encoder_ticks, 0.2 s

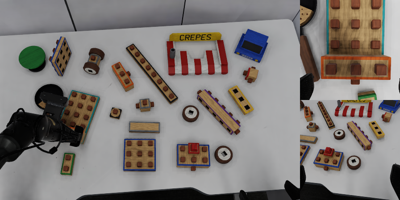R joints 1 -2 -27 10 65 -4, 101 -270 238, 84 17 -51, 15 -98 -9, 99. L joints -15 94 -50 0 35 4, 318 219 78, 25 -8 -97, -31 -95 0, 99. Camera 24 -13 940, 40 -2 -92, -6 -100 0
2058,2031,1738,2157,2786,1999,99,1874,3113,1475,2042,2441,2090,99

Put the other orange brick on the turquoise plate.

2058,2031,1738,2157,2786,1999,99,1873,3148,1405,2013,2458,2155,99
